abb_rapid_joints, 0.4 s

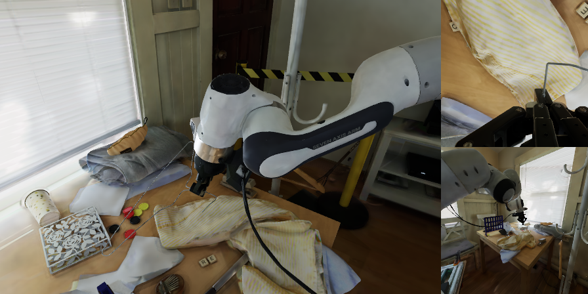R joints 6 57 45 -72 -56 123 27, 684 436 171, 30 2 -95, -54 83 -15, 2. Camera 202 707 651, 70 -48 -52, -56 -83 2
MoveAbsJ [5.5,56.6,45.1,-71.6,-55.8,123.4,26.7], vmax, fine, tool0;
g_MoveTo 2.3;

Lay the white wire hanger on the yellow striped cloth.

MoveAbsJ [7.6,67.8,44.6,-62.0,-53.7,127.7,22.8], vmax, fine, tool0;
g_MoveTo 0.3;
